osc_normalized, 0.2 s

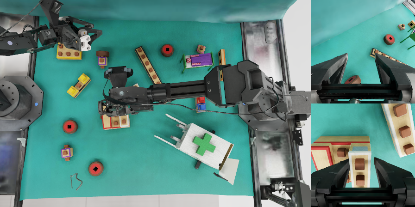R -27 66 47, 0 0 -100, 11 -99 0, 39. L 228 163 166, 49 -72 -48, -64 -68 36, 47. Camera -145 -12 826, 18 -5 -98, 0 -100 5

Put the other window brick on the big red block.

[-0.007, 0.001, 0.119, 0.012, 0.000, 0.000, -0.19, -0.010, -0.015, -0.004, 0.011, 0.000, -0.012, -0.46]
